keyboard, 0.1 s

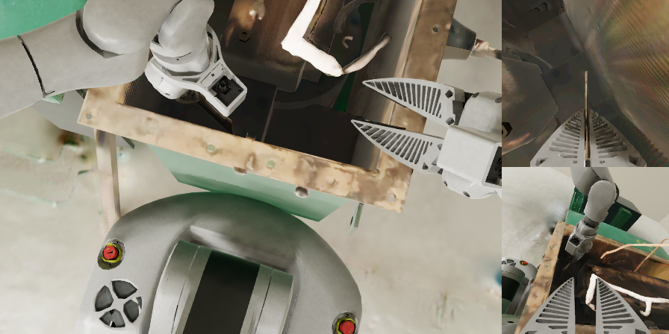R 135 696 179, -64 62 45, 25 -39 89, 35. L -84 951 267, 0 100 0, -69 1 -73, 5. Camera 1119, 0 99 16, 100 0 0

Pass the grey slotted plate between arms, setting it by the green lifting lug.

L> x5
